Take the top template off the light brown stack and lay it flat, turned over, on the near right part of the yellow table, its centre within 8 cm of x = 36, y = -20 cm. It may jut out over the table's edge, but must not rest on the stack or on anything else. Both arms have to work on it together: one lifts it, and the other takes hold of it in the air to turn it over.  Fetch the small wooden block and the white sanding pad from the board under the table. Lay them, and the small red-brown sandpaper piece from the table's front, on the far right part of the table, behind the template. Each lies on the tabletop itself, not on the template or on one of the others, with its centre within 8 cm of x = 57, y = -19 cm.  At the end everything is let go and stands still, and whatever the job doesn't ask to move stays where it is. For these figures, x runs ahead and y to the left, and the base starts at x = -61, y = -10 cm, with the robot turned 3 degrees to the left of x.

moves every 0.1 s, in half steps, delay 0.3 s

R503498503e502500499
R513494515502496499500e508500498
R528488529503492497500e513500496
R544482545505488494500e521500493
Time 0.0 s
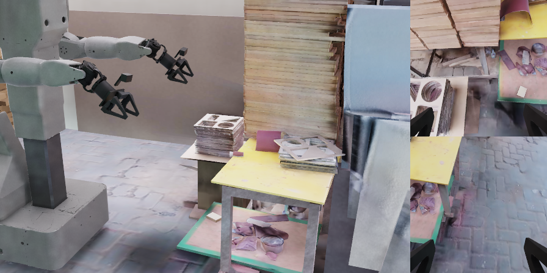C520 R437629634573560468470485406090e295601689 L482630778578562486471515406089e335601813 E500551

R558472557506482492500e530498488
R568462569505478490500e536498487
R573458578505476490500e541496483
R578454593507474489500e545496482
R579450603507470489500e548494480
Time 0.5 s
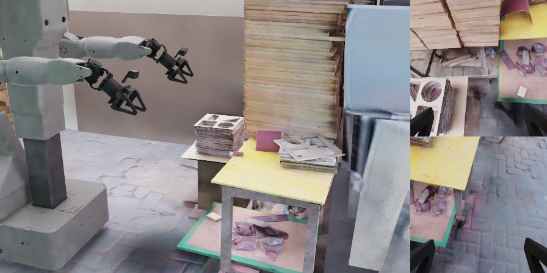C520 R446626646578558478481489402090e299600688 L482630778578562486471515406089e335601813 E500551

R577446610507468489500e552492479
R575444617507466489500e556490478
R568442623507464489500e557488476
R562440629505462490500e559486475
R553440632503460491500e560484472
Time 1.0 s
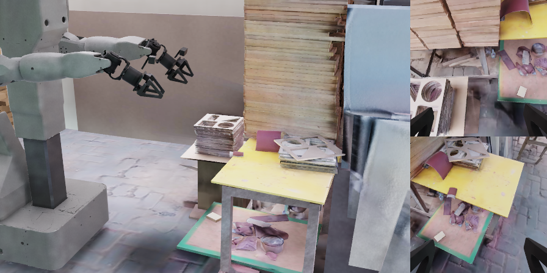C520 R463617671585553501504495400090e309599685 L482630778578562486471515406089e335601813 E500551

R544442633503460491500e562480472
R535446631502458493500e562478472
R524452629500458494500e564476469
R515456625498458494500e562474470
R504464618499458496500e562472470
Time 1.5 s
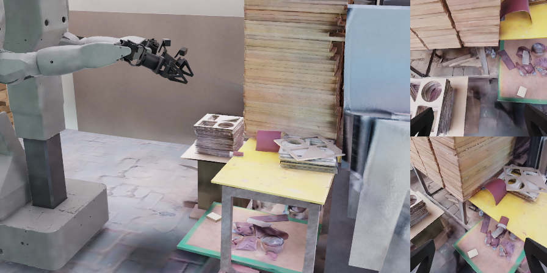C520 R475605711581546537542499409090e323595679 L482630778578562486471515406089e335601813 E500551

R495472609497460499500e559470469
R487478598496460499500e557468469
R482484590494462500500e557466469
R479490578492464501500e554464470
R473496567492464501500e551462469
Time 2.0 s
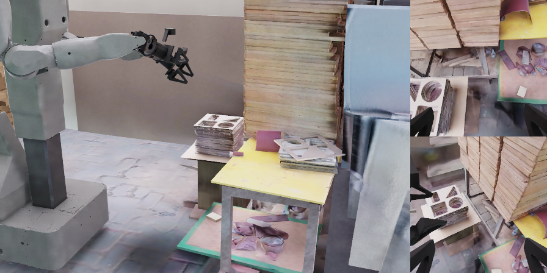C520 R473600743563545564572497431090e336589672 L482630778578562486471515406089e335601813 E500551

R471502553492466502500e549462470
R469508541491468505500e545462471
R470510531489472506500e542462474
R472510524489474504500e540464475
R472512517491474505500e536464476
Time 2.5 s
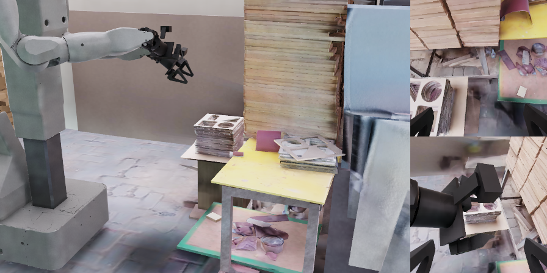C520 R463603762538551577590496458090e348582666 L482630778578562486471515406089e335601813 E500551

R475514508491478505500e533466477
R479514498491482505500e529468478
R480512496491484505500e525470479
R483510493491484505500e524472482
R487508493493488504500e520476485
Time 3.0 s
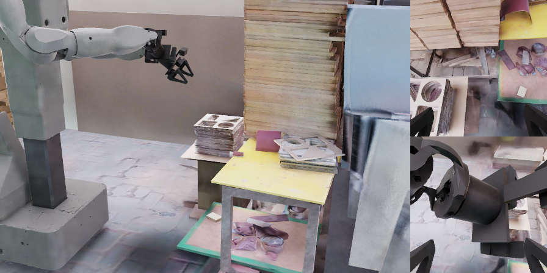C520 R454609768519559579598498478090e355575661 L482630778578562486471515406089e335601813 E500551

R493504492495492504500e515480489
R494502494497494503500e512486490
R496500495e506490494
R501496496e505494496
R501494497
